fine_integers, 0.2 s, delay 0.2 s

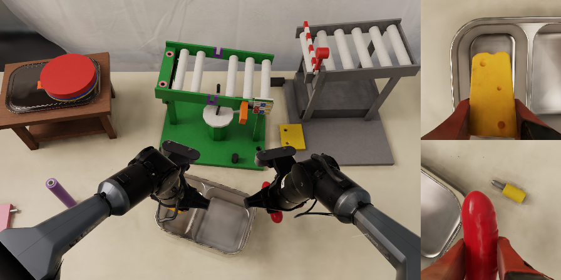R 275 -152 113, 16 14 -98, 22 -97 -10, 26. L 288 61 113, 17 -6 -98, -38 -93 -1, 33. Camera -2 -8 849, 51 -1 -86, -2 -100 0
27484,-15179,11269,-29887,-3221,-2620,2593,28829,6123,11334,30436,-5995,2796,3268

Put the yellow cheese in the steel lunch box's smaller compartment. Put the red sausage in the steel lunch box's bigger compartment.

27486,-15163,11252,-29887,-3221,-2620,0,29033,5711,6460,30417,-5717,2811,0
